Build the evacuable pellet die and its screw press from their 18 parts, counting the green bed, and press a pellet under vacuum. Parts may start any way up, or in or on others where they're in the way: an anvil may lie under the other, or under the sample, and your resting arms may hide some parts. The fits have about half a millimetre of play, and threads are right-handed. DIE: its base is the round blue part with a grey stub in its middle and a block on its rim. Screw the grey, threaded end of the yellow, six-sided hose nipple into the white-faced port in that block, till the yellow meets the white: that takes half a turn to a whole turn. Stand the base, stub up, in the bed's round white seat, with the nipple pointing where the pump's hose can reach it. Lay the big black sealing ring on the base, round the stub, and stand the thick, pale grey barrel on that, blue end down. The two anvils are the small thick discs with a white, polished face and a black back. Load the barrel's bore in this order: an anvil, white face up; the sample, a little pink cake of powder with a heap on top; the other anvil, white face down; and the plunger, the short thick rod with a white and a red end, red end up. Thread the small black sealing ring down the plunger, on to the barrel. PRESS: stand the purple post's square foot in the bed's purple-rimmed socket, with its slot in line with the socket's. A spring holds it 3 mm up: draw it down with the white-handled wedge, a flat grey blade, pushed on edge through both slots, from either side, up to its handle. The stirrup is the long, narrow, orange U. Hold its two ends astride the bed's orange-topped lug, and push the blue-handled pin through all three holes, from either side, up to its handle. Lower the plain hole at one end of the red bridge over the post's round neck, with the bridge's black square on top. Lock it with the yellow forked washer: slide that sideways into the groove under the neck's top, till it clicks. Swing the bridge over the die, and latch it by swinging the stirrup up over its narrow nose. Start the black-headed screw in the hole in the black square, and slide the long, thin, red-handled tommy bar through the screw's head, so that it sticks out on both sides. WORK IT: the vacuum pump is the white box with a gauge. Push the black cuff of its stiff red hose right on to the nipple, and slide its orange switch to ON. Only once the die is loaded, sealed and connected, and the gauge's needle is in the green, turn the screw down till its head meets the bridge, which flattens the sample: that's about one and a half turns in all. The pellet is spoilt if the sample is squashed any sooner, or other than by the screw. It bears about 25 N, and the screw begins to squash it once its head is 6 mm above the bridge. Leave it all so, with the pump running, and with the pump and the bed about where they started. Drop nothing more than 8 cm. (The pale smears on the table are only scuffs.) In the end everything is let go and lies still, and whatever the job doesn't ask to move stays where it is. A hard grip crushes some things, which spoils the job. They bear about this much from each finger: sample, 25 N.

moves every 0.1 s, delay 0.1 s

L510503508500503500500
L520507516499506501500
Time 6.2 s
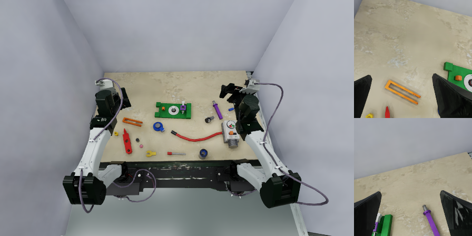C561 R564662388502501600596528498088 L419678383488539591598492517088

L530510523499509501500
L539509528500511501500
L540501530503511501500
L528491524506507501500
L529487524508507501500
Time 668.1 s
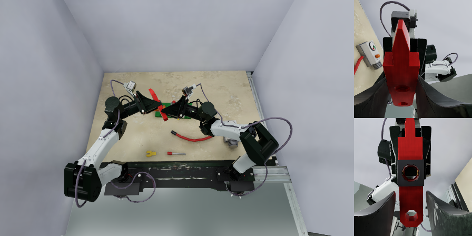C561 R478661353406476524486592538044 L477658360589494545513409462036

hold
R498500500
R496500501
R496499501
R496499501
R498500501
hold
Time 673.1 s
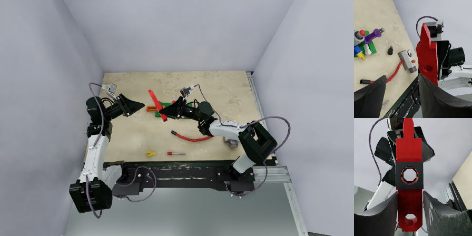C561 R475663354405479525489593536034 L453665365574513566550424458047

R494501519510504493490 L465530511503485530500
R490506532514506487490 L464530506502487531500
R487511540517507483490 L463530502501489532500
R489519545518507479490 L463529496499492533500
R491526544518506477490 L463528492498494533500
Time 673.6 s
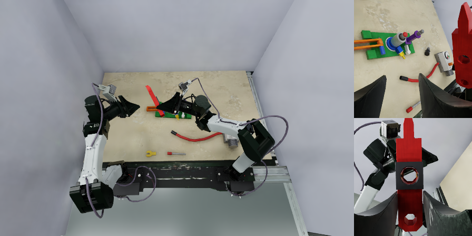C561 R471663363405487529503587549034 L442674367557533575577446466047

R494528541518504475490 L463526488496496533500
R497527539518502475490 L463526484495497533500
R501525536519500474490 L464524481494499532500
R504524534519498474490 L466522479493501530500
R508524532519496474490 L470518479493502526500
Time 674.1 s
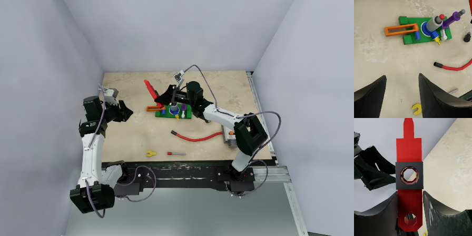C561 R469671378406509534530570565034 L432682363540554575592475470047

R510524530518495474490 L474515480494503523500
R513524526517493475490 L478512482494503519500
R515523523517491475490 L482509484495503516500
R518521520516489475490 L485505487496502513500
R520519518516487475490 L487504490497502510500
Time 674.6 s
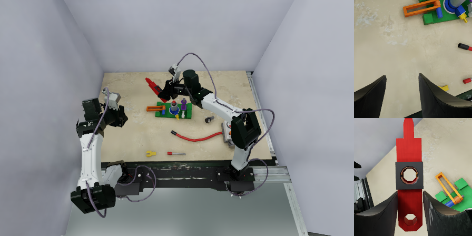C561 R473678390411530535545543578034 L426686358530565570594492467047

R522517515515485476490 L489503491498501508500
R524517512514483477490 L490502493498501507500
R526517508513481477490 L492501494499500506500
R527516505511480478490 L492500494499500505500
R529514500510478479490 L494499496499500504500
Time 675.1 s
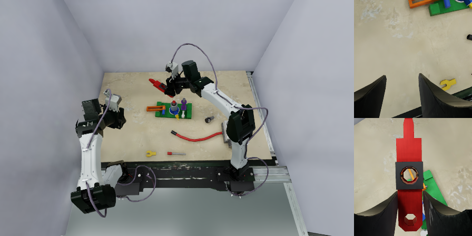C561 R482682398419549531542514590034 L424687356527569568594497466047

R530512497509476480490 L494499496500500503500
R530511493507475482490 L495498497
R529510490506475484490 L495499498
R524515486502477487490 L496499498
R519518484499479490490 L496499497
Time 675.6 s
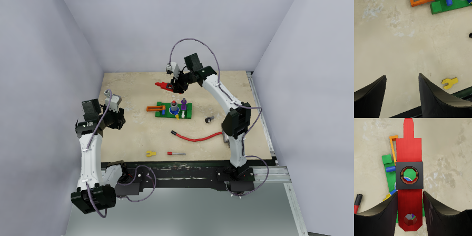C561 R493684401427565523523491597034 L423687356526569567594498465047

R511515485497484495490 L496499497
R505516487495488499490 L496499497
R501514488494492501490 L496499498
R498512490494494503490 L496499498
R497515490493495503490 L497499498
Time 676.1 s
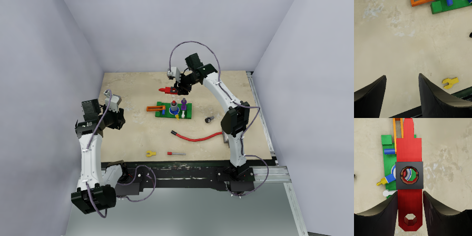C561 R496688400431571517512488599034 L423687356526569567594498466047

R497518490492495503490 L498499498
R497517491492496503490 L498499498
R496515492493496504490 L498498499
R496516492493496504490 L498499499
R496516492493496504490 L498499499
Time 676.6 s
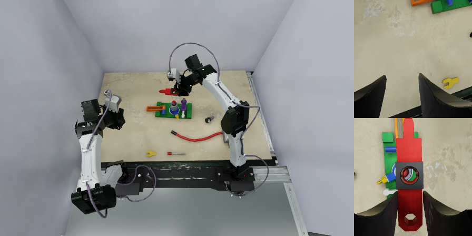C561 R497691399432572515511490599034 L423687355526569568594499466047

R495513493493496505490 L497499499
R495510494494497505490 L497499499
R495509494494497505490 L498499499
R495509493494497505490 L498499499
R496508493493497505490 L498499499
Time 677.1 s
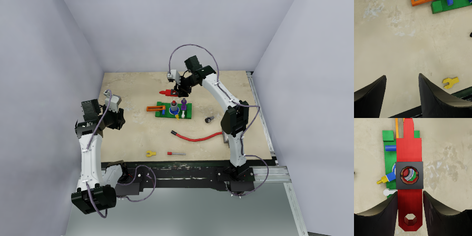C561 R496692399432572515510490599034 L423687355526569568594499466047

R496508493493497505490 L497499499
R496507493493497505490 L498499499
R496507493493497505490 L498499499
R496507493494497505490 L498499499
R496507492494497505490 L498499499
R496507492494497505490 L498499499
R496506492494497505490 L498499499
R496505493494497505490 L498499499
R496504493494497505490 L498499499
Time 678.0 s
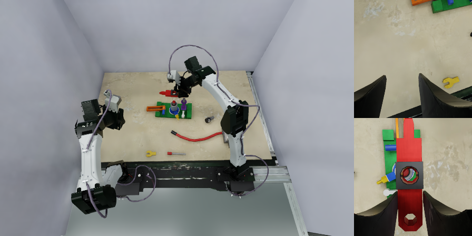C561 R496693399433572514510490599034 L423687355525569567594499466047

R496504493494497505490
R496504493494497505490
R496504493494497505490
R496504493494497505490
R496504493494497505490
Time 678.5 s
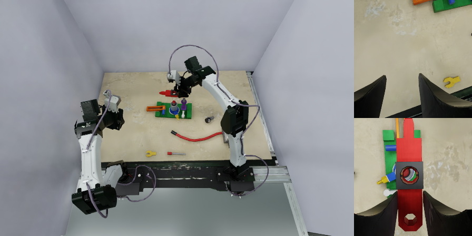C561 R496693399432572513510491599034 L422687355525570567594500466047

R496504494495497504490
R497503494496498503490
R497502494497498502490
R498501494497498502490
R498501495498499501490
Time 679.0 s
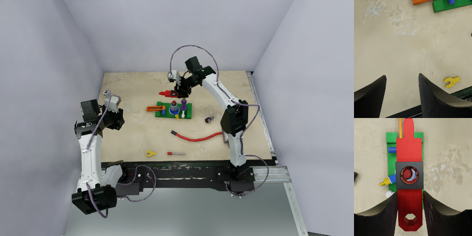C561 R496694399430570511509494599034 L422687355525569568594500466047

R498501495
R498502495
R499502495
R499502495
R499501496
R498500496
R498500496
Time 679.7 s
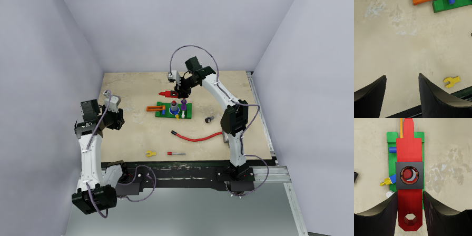C561 R496694398430571510509494599034 L422687355525569568594500466047

R498500496
R499500496
R499500496
R499500496
R498500496
R498500496
R498500496
R499500496
R499500496
R499500497
R499499497
R499499497
R499499497
R499499497
R499499497
R499499497
R499499497
R499498498
R499497499
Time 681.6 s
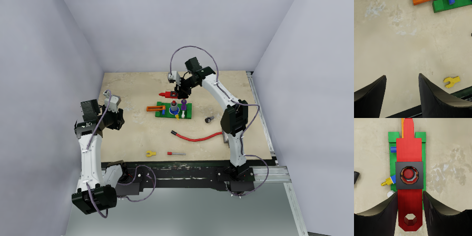C561 R496695398430571509508496600034 L422687355525569568594500466047

R499497499
R500497500
R500501500499500501490
R500503500498500500490
R499504499
R499507499
R499509499497500499490
R500511499497500499490
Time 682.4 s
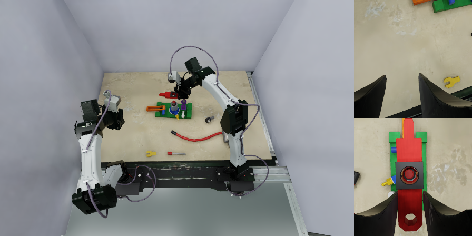C561 R496695397430571508508496600034 L422687355525569568594500466047

R500511500497500499490
R500510500
R500509499
R500507499
R499506499
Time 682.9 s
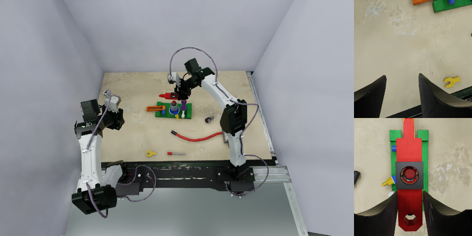C561 R496698397430571507508498600034 L422687355525569568594500466047

R499503501
R499503501
R499503501
R499503501
R499503501
R499503501
R499503501
R499503501
R499503501
R499502501
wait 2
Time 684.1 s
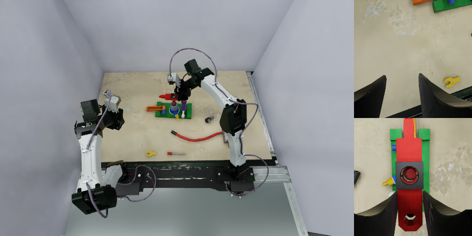C561 R496699397430572506508499600034 L422687355525569568594500466047

hold
R500498500
R500498500
R500501500
R500503500500500500490
R501505500
R501506500
R501506500
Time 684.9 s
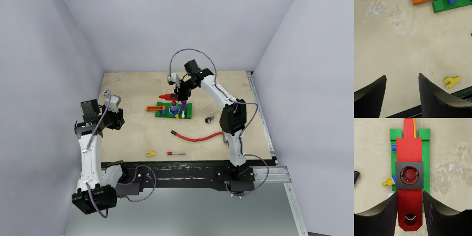C561 R495700397430572506508499600034 L422687355525569568594500466047

R501505500499500500490
R501503500
hold
hold
hold
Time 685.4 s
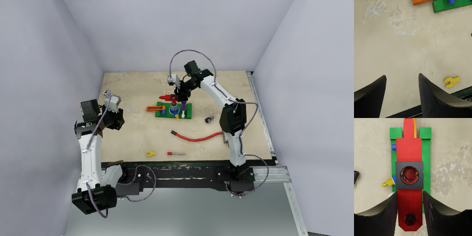C561 R496701397430571506508500600034 L422687355525569568594500466047

R501505501
R501509501
R500511501
R500512501
R500510501
R500508501
R500507501501500501490
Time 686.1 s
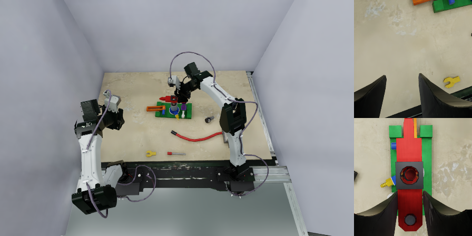C561 R496705397430572505508501600034 L422687355525569568594500466047

R500505501
R500505501
R500501501
hold
hold
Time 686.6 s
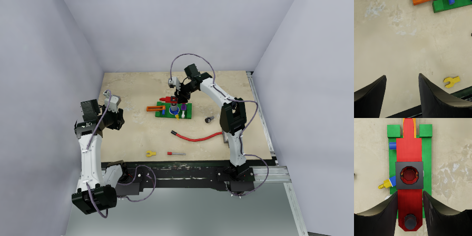C561 R495707398429571505508500600034 L422687355525569568594500466047

hold
hold
hold
R502501499
R502500500
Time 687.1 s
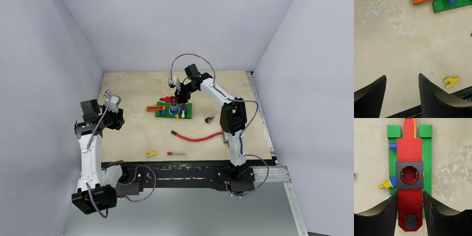C561 R495707398429570505508500600034 L422687355525569568594500466047

R502501500
R502501500
R502500500
R502500500
R502501500
R502501500
R501500500500500499526
R500500500500500500526
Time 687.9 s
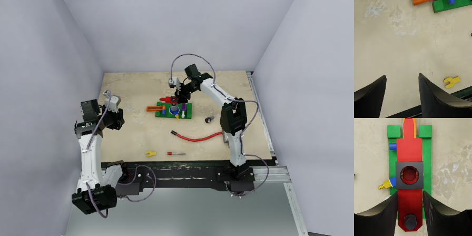C561 R495707398429570506508500600036 L422687355525569568594500466047

R500499500500500500522
hold
R502500498
R502501497
R503501497
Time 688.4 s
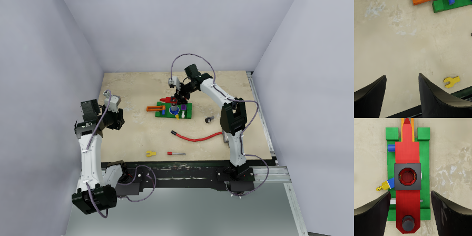C561 R495707399428569506508499600059 L422687355525569568594500466047

R503501497
R503501497
R502500497
R502500497
R502500497
R502500497
R502500497
R502500497
R503487498501501500500
R502474498503501501500 L500500501
R502459499505501502500
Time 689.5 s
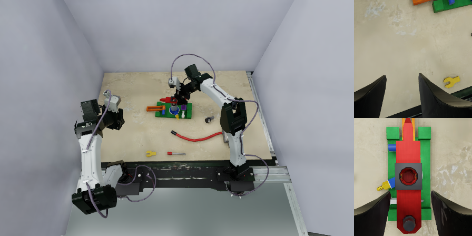C561 R495707398428569506508500600059 L422687355525569568594500466047

R502444499506501503500
R501440501507501503500
R496443488506501503500
R491454473503500502500
R491469472
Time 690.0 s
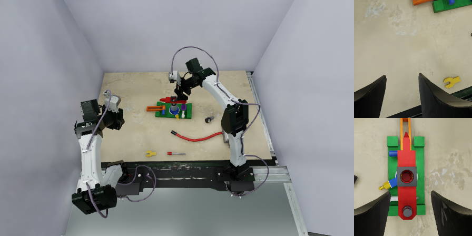C561 R495693398426566510508494600059 L422687355525569568594500466047

R486487465500499500482
R485504463499500498482
R484516461498501498487
R484508475
R482503479504502501500
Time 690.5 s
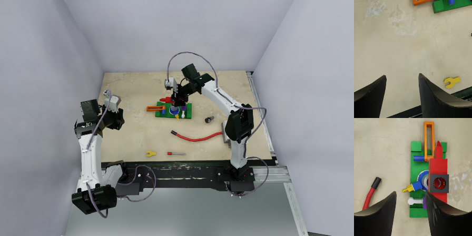C561 R489695381427568502503501600041 L422687355525569568594500466047

R482501480506503502500
R481505473506502501500
R483501479506502501500
R481500480506502502500
R481503481505503503500
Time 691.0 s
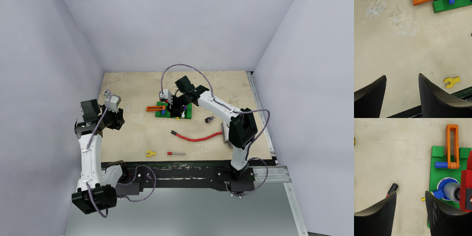C561 R483699369427568500501500600041 L422687355525569568594500466047

R481508474504503502500
R482504480504503502500
R480502480505503502500
R480502481506504503500
R480506475505503502500
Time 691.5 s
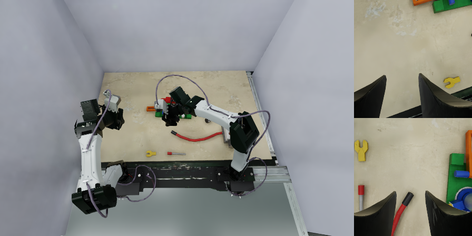C561 R478705357427568499500501600041 L422687355525569568594500466047

R482503480505503502500
R481503481505503503500
R480504481505504504500
R479507474504504503500
R481502480504503503500
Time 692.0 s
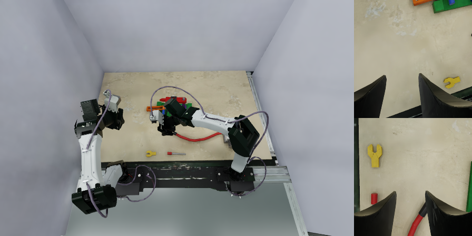C561 R472712345428569497497502600041 L422687355525569568594500466047

R479501480504504504500
R479503481504504504500
R478508475504504504500
R481505480504503503500
R480506480504504503500
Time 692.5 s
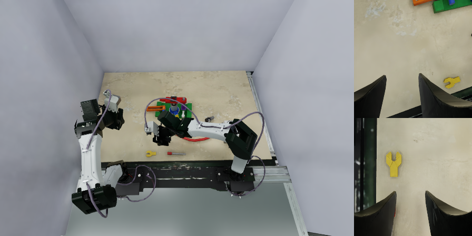C561 R466716331427569494494502600041 L422687355525569568594500466047

R480507484503505503500
R483510486503505503500
R485516487502504501500
R488521492502504500500
R490521498502505500500
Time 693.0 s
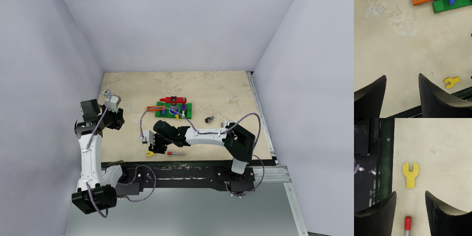C561 R461718324426567495494501600041 L422687355525569568594500466047

R493522500502504500500
R494519502503504500500
R493515504503504501500
R494515504503504500500
R495515503503503500500
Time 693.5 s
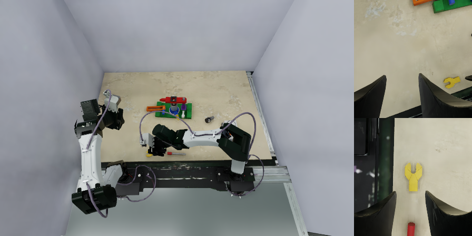C561 R460723323426567496495501600041 L422687355525569568594500466047

R495514504503503500500
R496514503502503500500
R496513503502503500500
R497513503503503500500
R497512503503503500500
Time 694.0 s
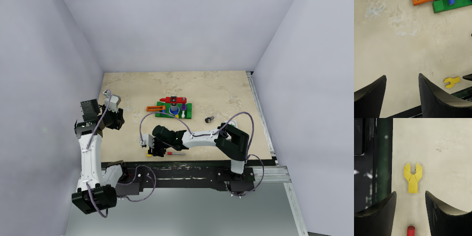C561 R460726323426567496495501600041 L422687355525569568594500466047

R497511503503503500500
R496509503502503500500
R496508503502503500500
R496508503502503499500
R497508503502503499500
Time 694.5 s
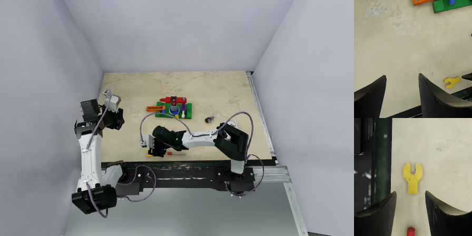C561 R460727323426567496495501600041 L422687355525569568594500466047

R497507503502503500500
R496506503503503500500
R496506503503503500500
R497506503502503500500
R497506503502503500500
R497506503502503500500
R497506503502503500500
R497506503502503500500
R497506503502503500500
R497506502502502500500
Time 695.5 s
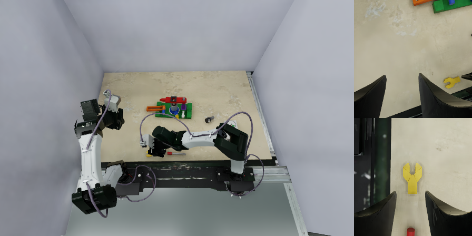C561 R459727324426567497497500600041 L422687355525569568594500466047

R498505501
R499503501
hold
hold
hold
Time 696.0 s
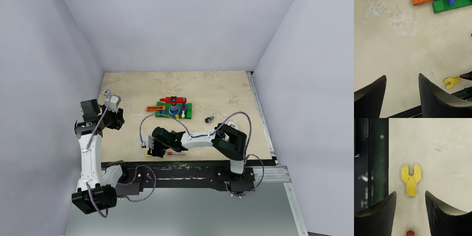C561 R459728324426567498497499600041 L422687355525569568594500466047

hold
R500506500500500498500
R500510500
R499511500
R498508500500500499500
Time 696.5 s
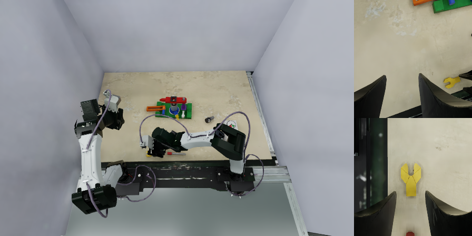C561 R459731324427569498498500600041 L422687355525569568594500466047

R497506500500499499500
R497503500
R497503500
R496501501
R496500501
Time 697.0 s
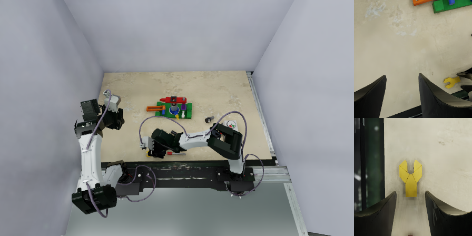C561 R460735324429570498498500600041 L422687355525569568594500466047

R496500501500499501500
R496499501
R497498501
R497496501
R496495501
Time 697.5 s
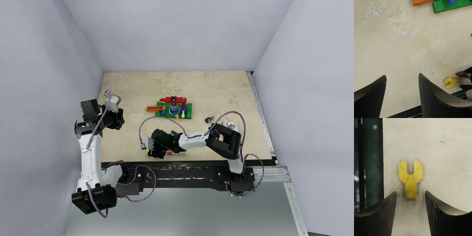C561 R460736324429571498498500600041 L422687355525569568594500466047

R496495501
R496495501
R496495501
R496495501
R496495501
R496495501
R496495501
R497495501
R497496500
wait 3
R500501500
R500503500
R500504500
R500505500
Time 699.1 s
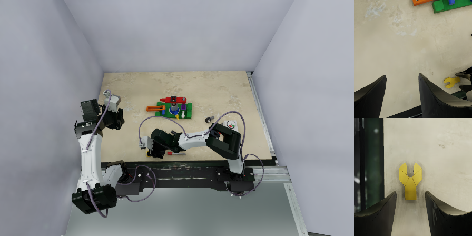C561 R459735324429570498498501600041 L422687355525569568594500466047

R500504500
hold
hold
hold
hold
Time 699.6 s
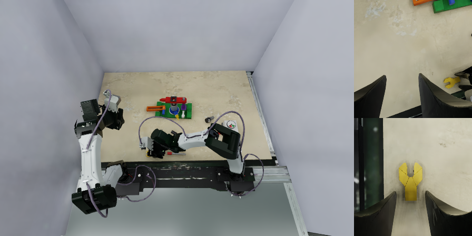C561 R458736324429570498498501600041 L422687355525569568594500466047

R501502501
R501502500
R502503500
R503503500
R503503500
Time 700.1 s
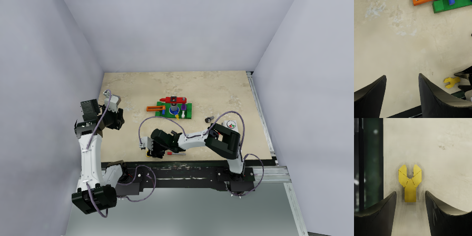C561 R458736324428569498497500600041 L422687355525569568594500466047

R503503500
R503503500
R503503500
R503503500
R503503500
R503503500
R503503500
R502503499
R502503499
R502503499
R502502500
R502501499
R502501499
R502501499
R502501500
R502501499
R502501499
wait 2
R501500500500500499466
R500500500500500499466
R500500500500500499477
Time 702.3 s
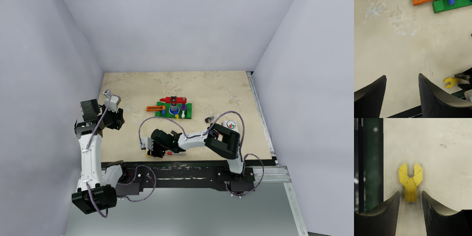C561 R458736324428570498497500600017 L422687355525569568594500466047

R501500500500500499491
R501500500500501499491
R501500501500501499491
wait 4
R501487501500501501490
R500474501500501503490
R512463511500502504490
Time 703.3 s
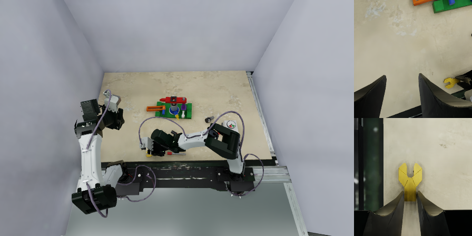C561 R458736324429570498497500600017 L422687355525569568594500466047

R523453522500502505490
R530452531501503505490
R534461535501502503490
R534475529500500500490
R527488514
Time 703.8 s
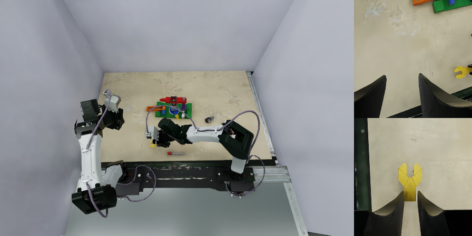C561 R467723337426567503504499600017 L422687355525569568594500466047

R528490512498497498490
R529485515499498499490
R533480521
R527479518
R527480518500498501490
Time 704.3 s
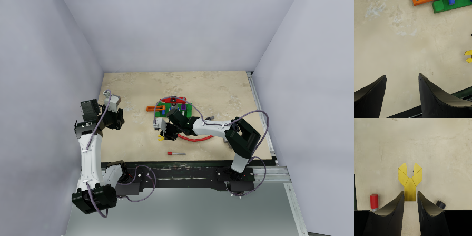C561 R479721347428569504506501600017 L422687355525569568594500466047

R526480517499498501490
R529478520
R521476518
R520470522502498503490
R519467522502497503490
